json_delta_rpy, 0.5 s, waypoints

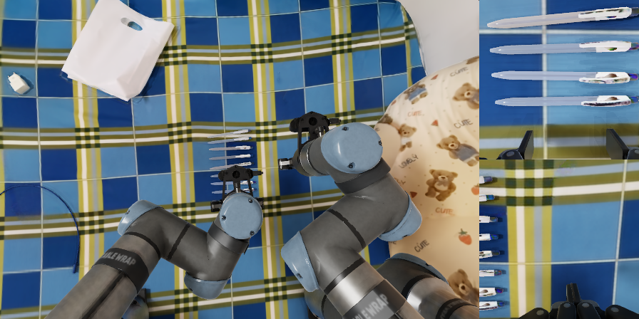R 392 -219 102, 0 -1 -100, 0 -100 1, 0. L 296 -48 22, 0 0 -100, -2 -100 0, 72. Camera 355 -28 734, 10 -6 -99, -9 -100 5

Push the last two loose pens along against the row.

{"right": {"position": {"x": 2.0, "y": -0.1, "z": 1.1}, "rotation": {"roll": 0.1, "pitch": -0.3, "yaw": 0.0}}, "left": {"position": {"x": 5.4, "y": 0.8, "z": -9.2}, "rotation": {"roll": 0.5, "pitch": 0.0, "yaw": -0.1}}}
